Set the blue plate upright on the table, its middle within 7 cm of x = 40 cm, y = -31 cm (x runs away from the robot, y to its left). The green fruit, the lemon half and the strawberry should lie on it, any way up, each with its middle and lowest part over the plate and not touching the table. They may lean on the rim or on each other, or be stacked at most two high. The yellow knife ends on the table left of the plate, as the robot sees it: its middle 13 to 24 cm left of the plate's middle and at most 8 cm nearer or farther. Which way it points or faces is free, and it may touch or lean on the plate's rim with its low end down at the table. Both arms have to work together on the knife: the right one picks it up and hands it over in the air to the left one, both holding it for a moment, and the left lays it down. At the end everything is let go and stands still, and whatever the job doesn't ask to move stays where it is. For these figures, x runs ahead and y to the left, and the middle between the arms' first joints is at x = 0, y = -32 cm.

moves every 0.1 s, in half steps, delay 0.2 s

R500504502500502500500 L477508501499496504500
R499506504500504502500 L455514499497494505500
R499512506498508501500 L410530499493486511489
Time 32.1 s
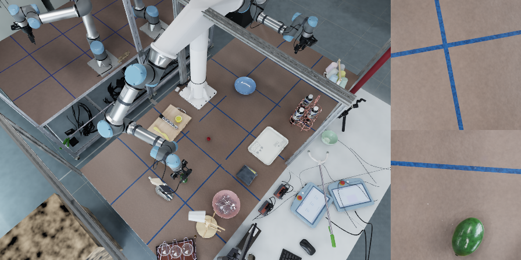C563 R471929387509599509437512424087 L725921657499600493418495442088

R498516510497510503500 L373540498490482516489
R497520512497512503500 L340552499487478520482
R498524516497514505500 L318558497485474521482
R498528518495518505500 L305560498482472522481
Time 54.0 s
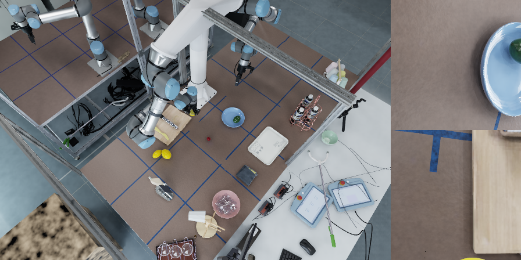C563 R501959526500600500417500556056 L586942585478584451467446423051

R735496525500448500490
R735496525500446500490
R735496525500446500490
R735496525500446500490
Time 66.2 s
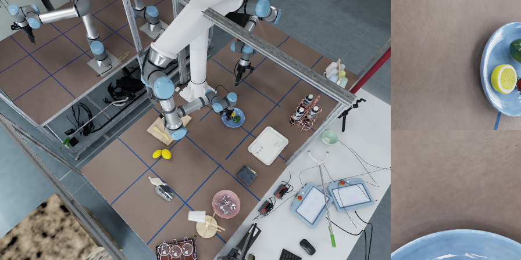C563 R566970524500600500472500596043 L586942585478584451467446423051

R345410444500536500500
R316442435500544500500
R299464429500548500500
R291480429500550502500
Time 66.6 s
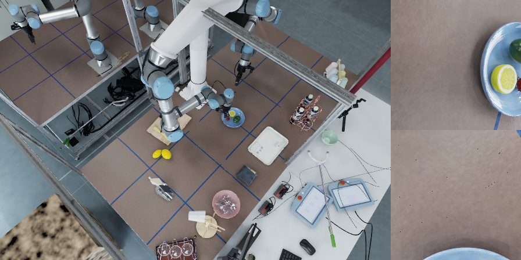C563 R553959519500600500483500599043 L586942585478584451467446423051

R287486426500550500500
R287488428500550500500
R287490428500550500504
R287490428500550500500
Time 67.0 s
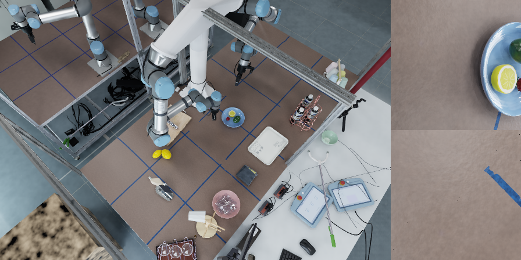C563 R528957511500600500504500600043 L586942585478584451467446423051

R287490428500550500505
R287488428500550500505
R287488426500552500500
R287488426500552500500
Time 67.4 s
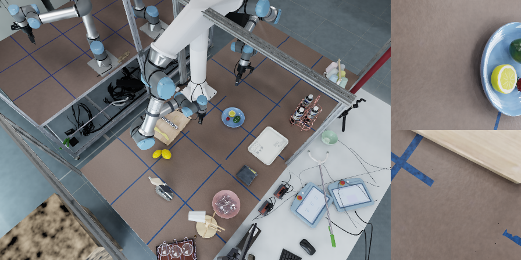C563 R502957502500600500524500597047 L586942585478584451467446423051

R287488426500552500500
R287488426500550500500
R287488428500550500500
R287486426500550500500
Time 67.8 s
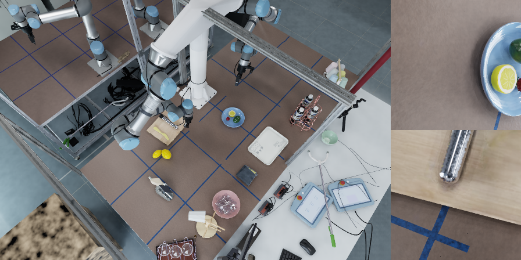C563 R473956492500600500547500588048 L586942585478584451467446423051

R300486432500548500500
R314486435500546500500
R347490445500536500500
R377492454500530500500
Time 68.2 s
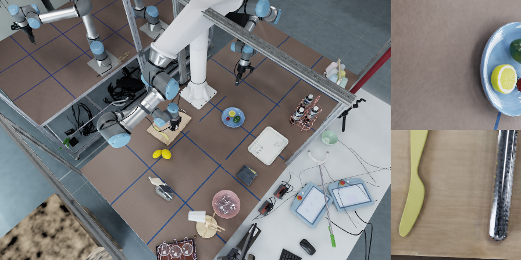C563 R449955485500600500564500577048 L586942585478584451467446423051

R420492466500520500500
R452494478500512500500
R475496486500506500500
R487498493
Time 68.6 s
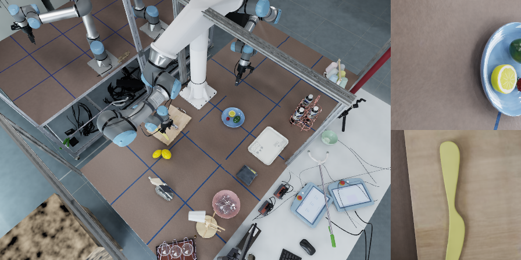C563 R438955481500600500571499571048 L586942585478584451467446423051

R493498494
R497500497
R497500497
hold
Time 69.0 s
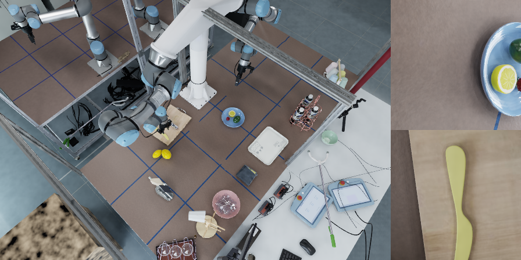C563 R436954480500600501571499570048 L586942585478584451467446423051

hold
hold
hold
hold
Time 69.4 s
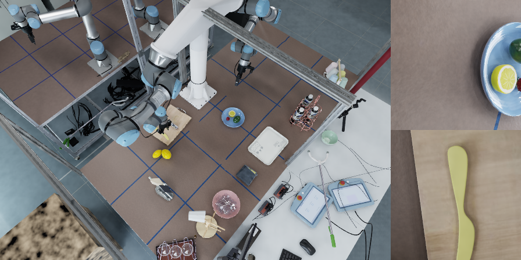C563 R436955479500600500572500570048 L586942585478584451467446423051

R497522505500502500500
R491544512
R485580521500506500500
R479610526500508500500
R482620524500508500500
R485620519
R490598514
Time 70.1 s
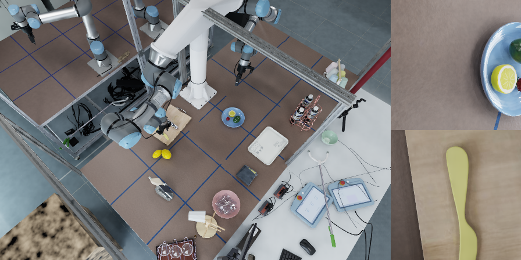C563 R433966482500600500573500568048 L586942585478584451467446423051

R496578509
R499550506
R501530504
R501516502
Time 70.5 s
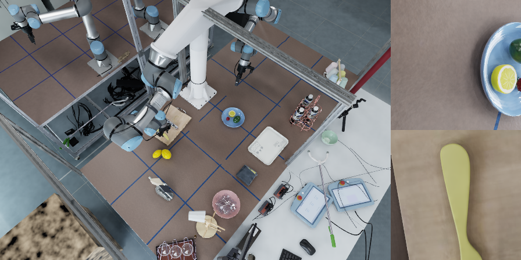C563 R432976483500600500574500567048 L586942585478584451467446423051

R501508502
R501504502
hold
hold
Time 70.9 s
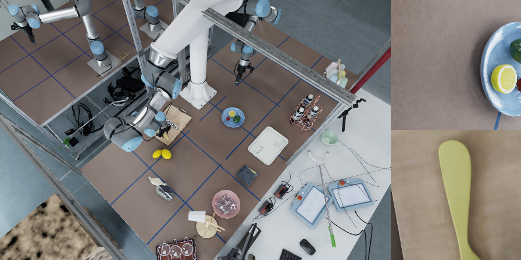C563 R432978483500600500574500567048 L586942585478584451467446423051

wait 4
R502502500
R502508500
R502510500
R502514500
R500512500500500502494
R500508500500500502494
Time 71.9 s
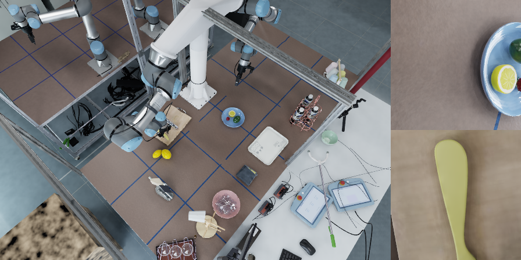C563 R433979483500600500574500567048 L586942585478584451467446423051

R500506500500500500484
R499504498498498500484
R499502498498498500476
R498502500498498500478
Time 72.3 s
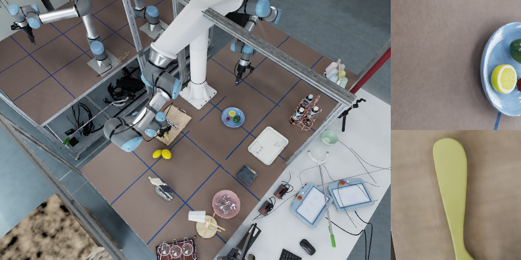C563 R433979483500600500574500567038 L586942585478584451467446423051

R498500500500500500465
R498500500500500500468
R500500500500500500475
R500500500500500500477
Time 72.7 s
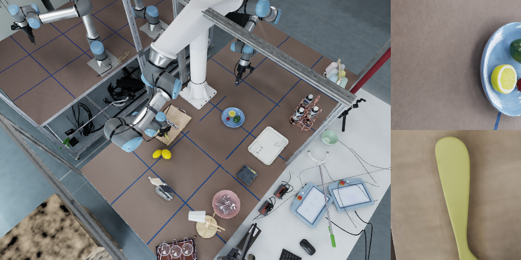C563 R433980483500600500574500567023 L586942585478584451467446423051

R500482498500500500477
R500464498500500500477
R500452498
R502446500
R500458500
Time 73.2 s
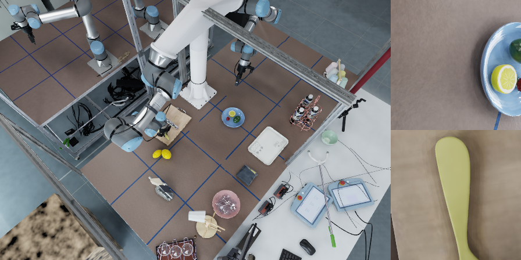C563 R433977483500600500574500567023 L586942585478584451467446423051

R502472500
R501484502
R501492502
R501494502
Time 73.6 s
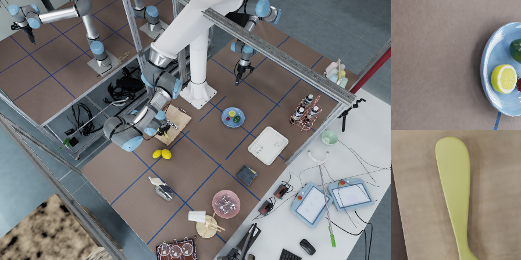C563 R433973483500600500574500567023 L586942585478584451467446423051

R500496500
hold
hold
hold
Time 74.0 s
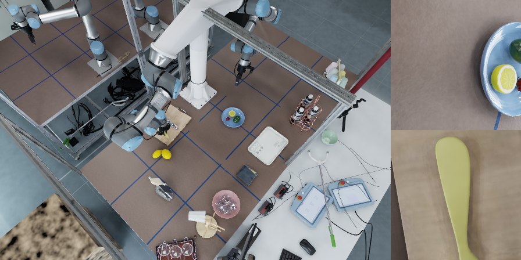C563 R433972483500600500574500567023 L586942585478584451467446423051

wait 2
R515480508
R528460513500502500490
R565438528500510500490 L495500497504490501500
R597424542500518500490 L487500495510478502500
R636434557500532500490 L474498488517458508500
R666448573500542500490 L463494481524442512500
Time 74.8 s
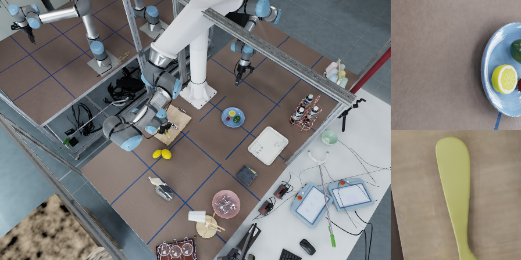C563 R437967485500600500575500566023 L586942585479585451468447421051

R687464580500552500490 L454492477527428517500
R700474585500556500490 L449492473530420522500
R706480586500560500481 L445490472529414525500
R709482587500562500493 L441490471528412529500
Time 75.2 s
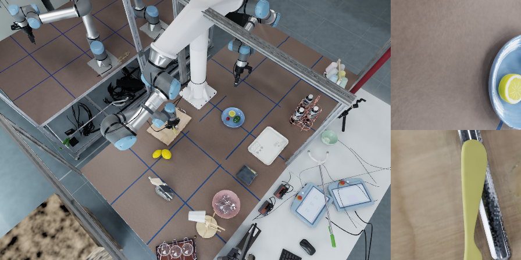C563 R457962494500600500586500551007 L581942583486589456492454411051

R711484588500562500500 L439490471525410533500
R500500500500500500500 L500500500500500500500
R500500500500500500500 L500500500500500500500
R461502484500488500500 L511502505496518493500
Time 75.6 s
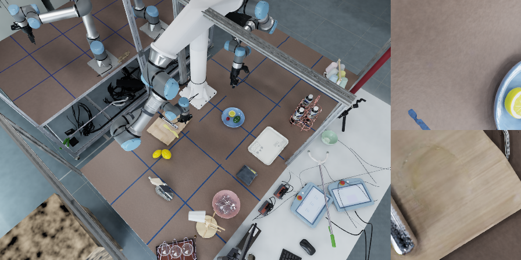C563 R480960504500600500595500530000 L575941579490592462528465410051

R468500486500490500500 L511502505496516493500
R485498494 L509502504497510495500
R495498497 L506502501
R498498500 L504502501
